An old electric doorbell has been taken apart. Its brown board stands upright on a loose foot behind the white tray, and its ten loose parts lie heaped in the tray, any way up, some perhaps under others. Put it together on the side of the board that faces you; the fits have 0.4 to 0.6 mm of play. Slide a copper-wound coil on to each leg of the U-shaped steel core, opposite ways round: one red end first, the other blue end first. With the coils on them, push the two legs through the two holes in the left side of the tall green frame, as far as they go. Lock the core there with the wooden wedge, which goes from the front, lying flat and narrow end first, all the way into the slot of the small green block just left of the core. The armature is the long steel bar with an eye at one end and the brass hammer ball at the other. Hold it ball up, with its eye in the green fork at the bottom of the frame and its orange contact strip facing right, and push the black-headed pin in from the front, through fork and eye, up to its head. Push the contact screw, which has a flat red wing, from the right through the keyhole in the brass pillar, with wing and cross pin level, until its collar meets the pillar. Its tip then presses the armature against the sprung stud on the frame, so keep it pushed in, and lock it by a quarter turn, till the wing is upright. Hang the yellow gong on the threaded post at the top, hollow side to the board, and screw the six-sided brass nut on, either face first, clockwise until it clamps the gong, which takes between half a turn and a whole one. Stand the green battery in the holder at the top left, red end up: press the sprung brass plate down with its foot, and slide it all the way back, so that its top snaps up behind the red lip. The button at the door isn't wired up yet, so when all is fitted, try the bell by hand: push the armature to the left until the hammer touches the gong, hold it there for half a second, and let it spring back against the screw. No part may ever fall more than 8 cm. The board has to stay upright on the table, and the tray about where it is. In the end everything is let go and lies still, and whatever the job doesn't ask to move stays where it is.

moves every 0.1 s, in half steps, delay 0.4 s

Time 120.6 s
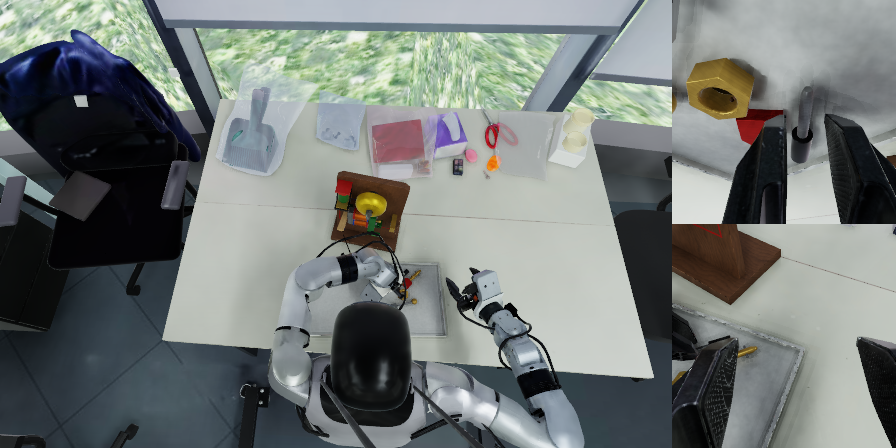C565 R573723325464546581591500541060e596686243 L541756329530593521432506573013e488696309

L496506499500500502495
L496484499
L496464499
L497448496
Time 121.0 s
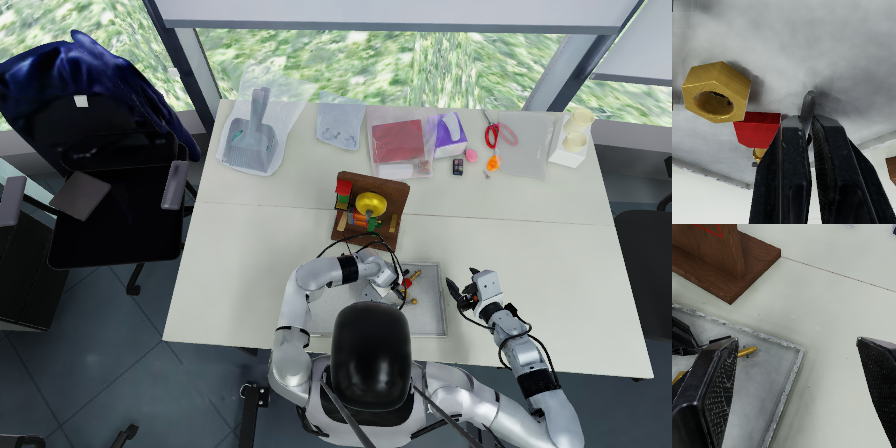C565 R573723325464546581591500541060e596686243 L541756329530593521432505573006e488696309

L511434492497500494495
L511454492497500494495
L511474492497500494495
L509486495
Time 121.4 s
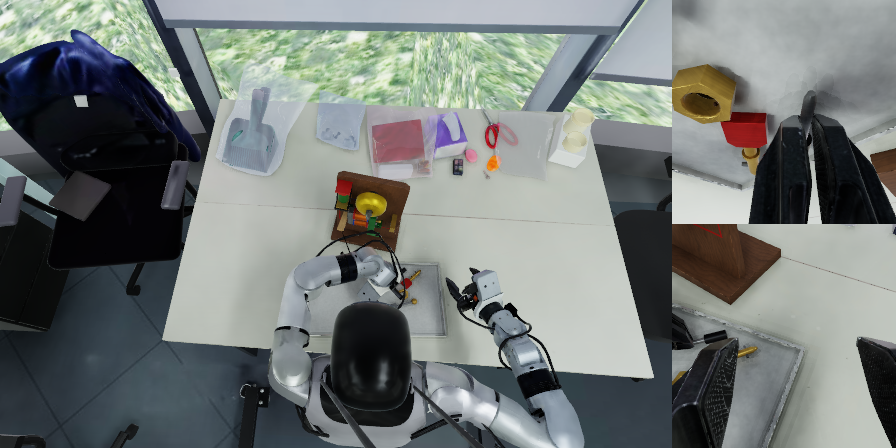C565 R573723325464546581591500541060e596686243 L539754330527594523432502573005e487695309

L508486499
L508488499
L508488499
L506490499
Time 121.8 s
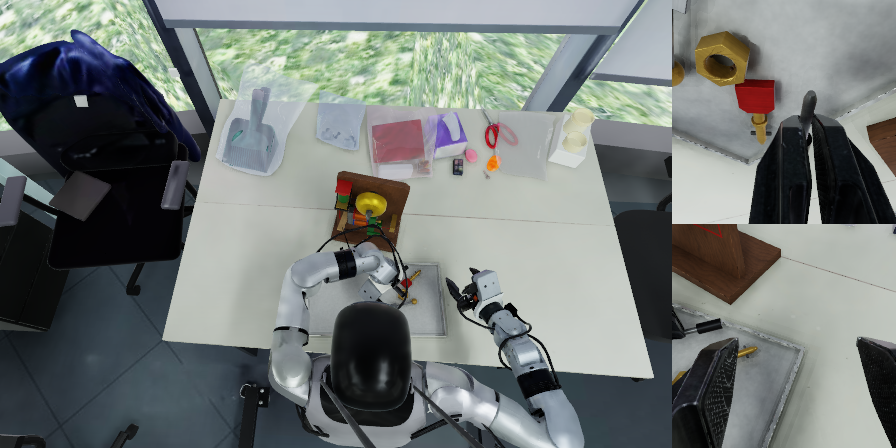C565 R573723325464546581591500541060e596686243 L539749329528594522431503573005e486692310

L504494499
L504496499
hold
hold
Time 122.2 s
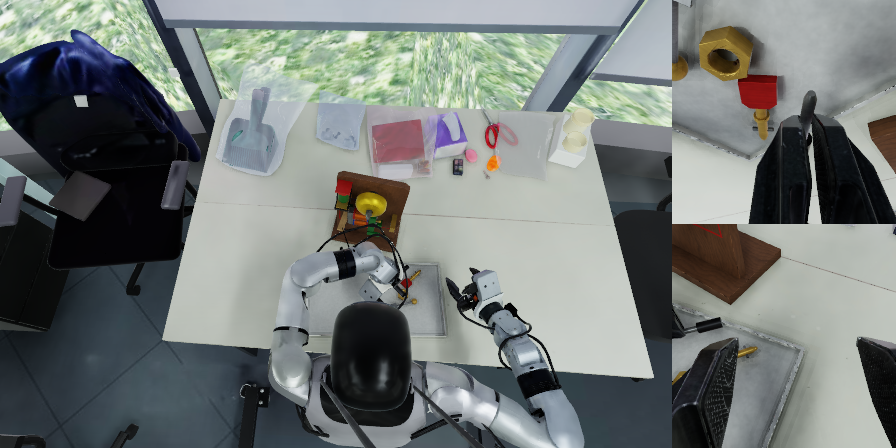C565 R572723325464546581591500541060e596686243 L540748329528593522431504572005e486692310

hold
hold
L488498498499484494495
L475496495498466486495
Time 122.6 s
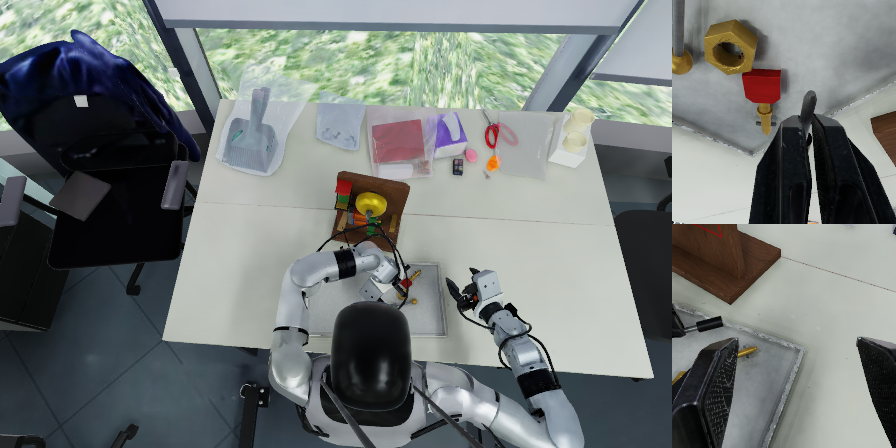C565 R573723325464546581591500541060e596686243 L540747329529593522431505573005e485692310

L464494487497450476495
L461490483496442472495
L464486485496436472495
L468484486496434472495
L468484490497432476495
L467484495497428480495
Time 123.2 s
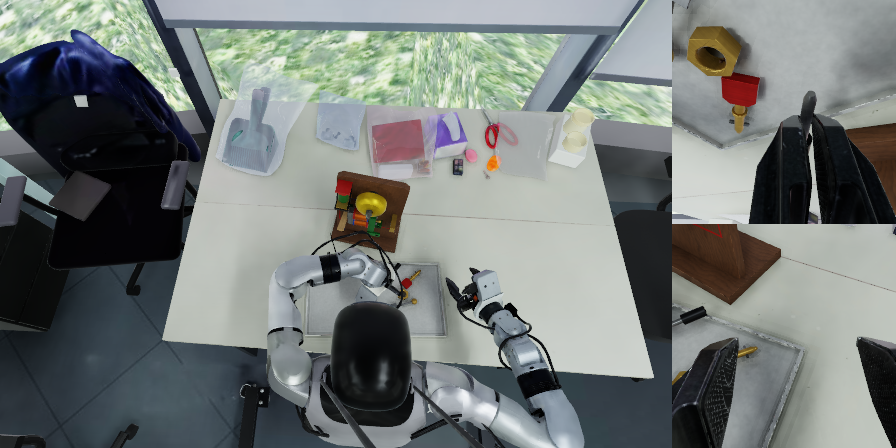C565 R573723325464546581591500541060e596686243 L534747329530591527417511555005e477696309

L470482502498428486495
L468484504496426488495
L472488504495426491495
L470490504493426493495e524494511
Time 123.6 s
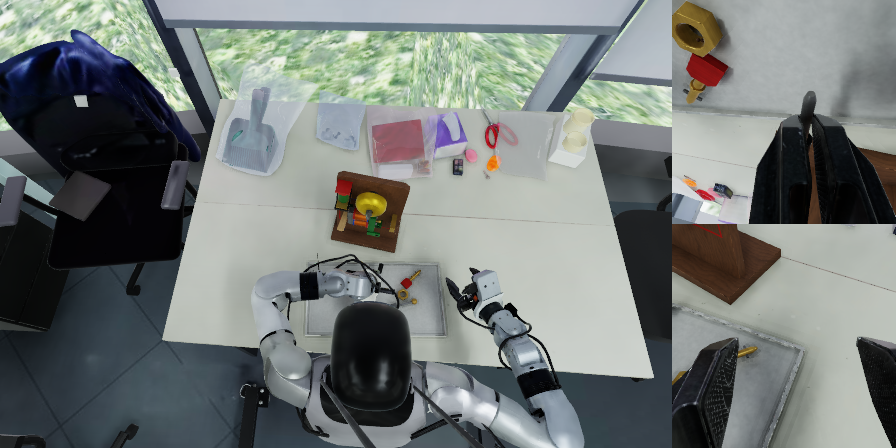C565 R573723325464546581591500541060e596686243 L527746326529589536404524516005e467704304

L473490506493426495495e536442537
L470498502490426497495
L469514492480422501495
L469518492478422503495e559446520
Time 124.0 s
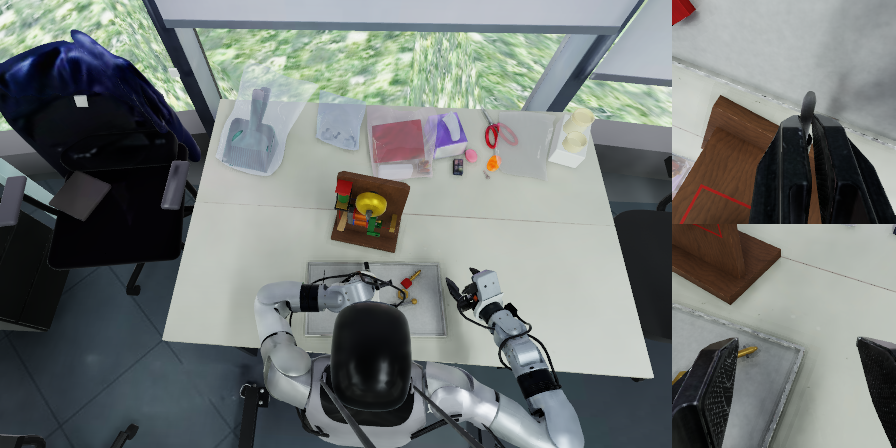C565 R573723325464546581591500541060e596686243 L521744326515589543408529473005e469708302

L468512500481420507495
L468510504483422508495
L475506510483422508495
L479502511485422510495
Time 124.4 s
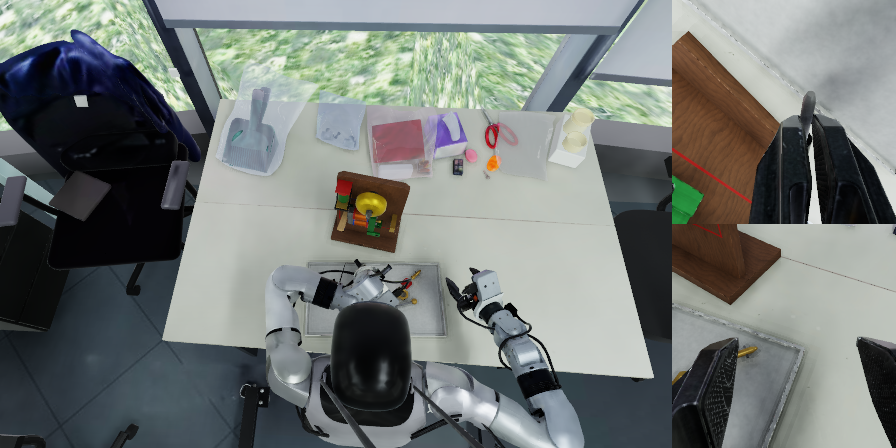C565 R573723325464546581591500541060e596686243 L519741328498591542429529436005e477698308

L482502515483416510495
L482502517482410513495
L478512517483422510495
L476520517487438510495
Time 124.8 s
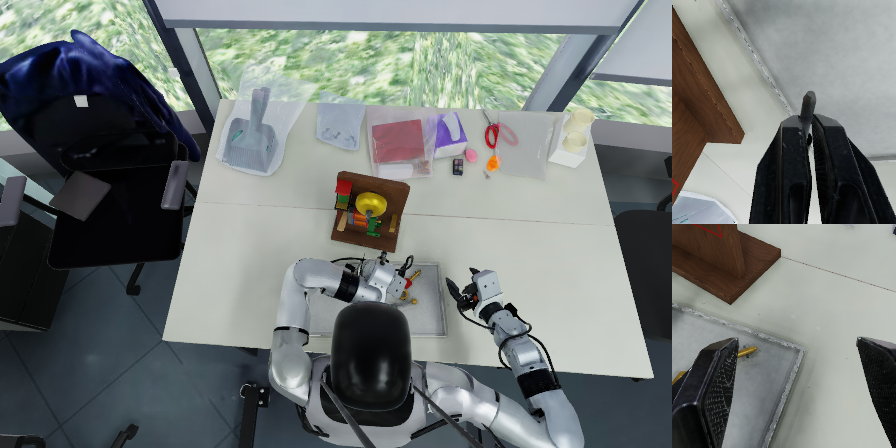C565 R573723325464546581591500541060e596686243 L516741328479594527464518409005e488691310

L470546516495464507495
L469568512501482506495
L471566512505494505495
L486550514507500505495
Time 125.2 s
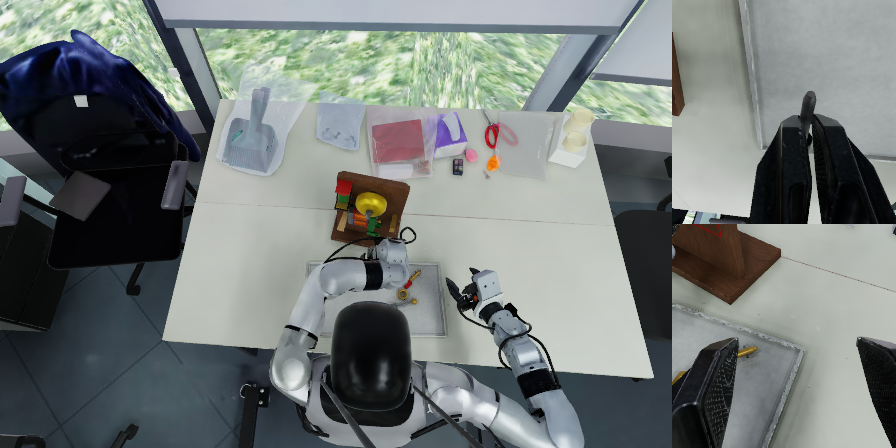C565 R573723325464546581591500541060e596686243 L515742330466594503508506401005e499690307

L489528520509502507495e516514488
L488518518509502507495e515506490
L486508512505500505495
L487504510505500505495
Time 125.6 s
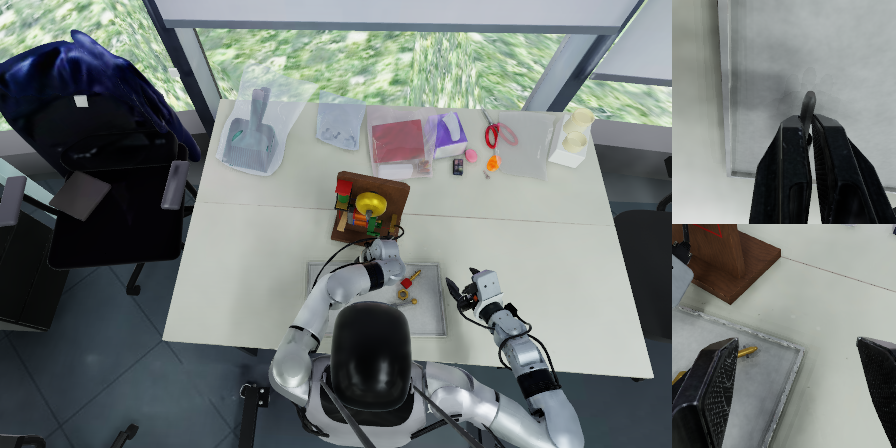C565 R573723325464546581591500541060e596686243 L513753329466594494521502402005e503696304

L487502510505502505514
L487502510505502507513
L487502506503502508509
L485502508503502508500
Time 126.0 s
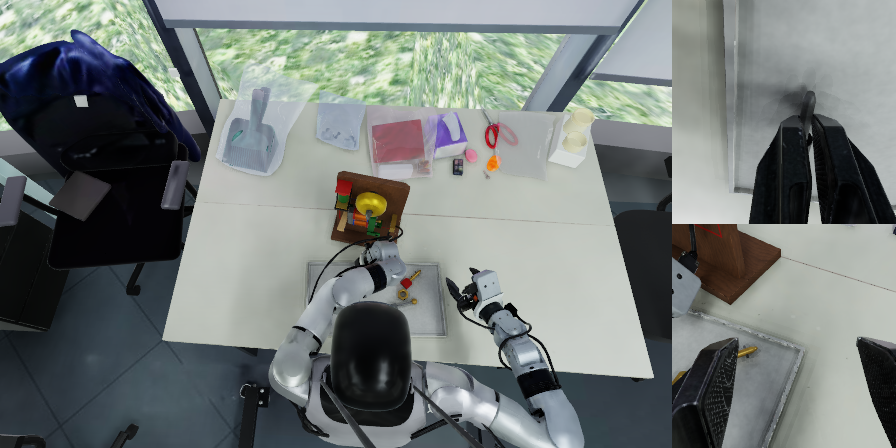C565 R573723325464546581591500541060e596686243 L513756330466594496521504402005e505698303

L489500506
L493500505
L496500503
hold
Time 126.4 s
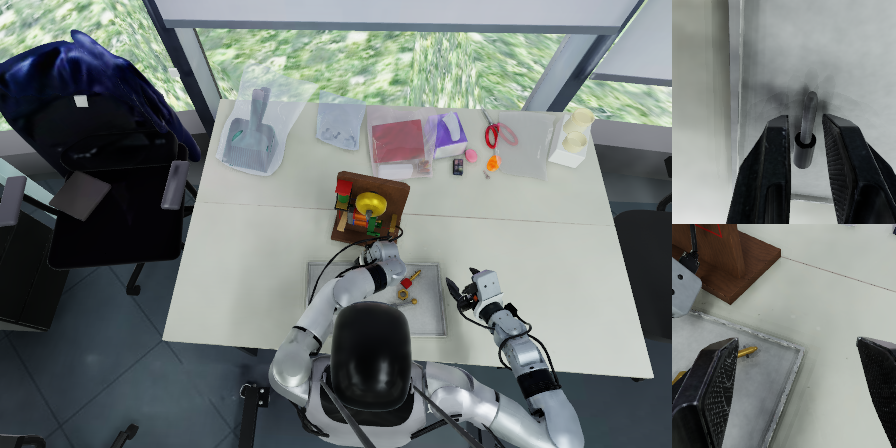C565 R573723325464546581591500541060e596686243 L512756331465593497520505402017e505698302

hold
hold
hold
L514462500
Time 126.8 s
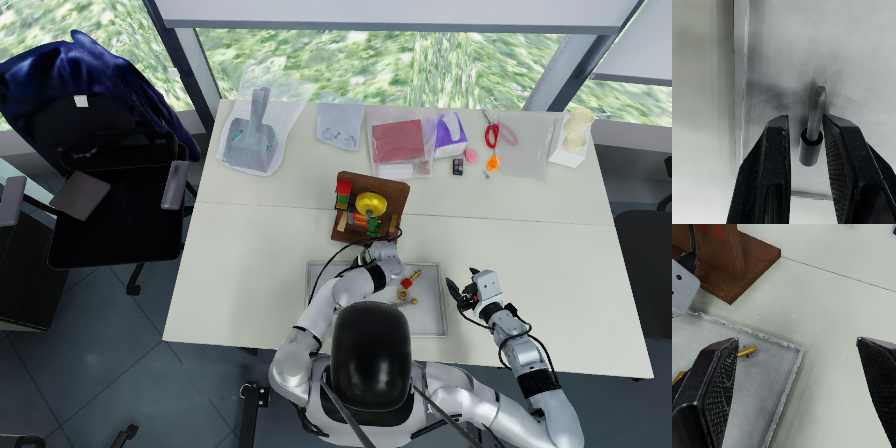C565 R573723325464546581591500541060e596686243 L511756331463593498519506402017e505698303

L528424500
L525426478488506488500
L513452452471512478500
L517468421454520462518
L530462409453526452518e421450525
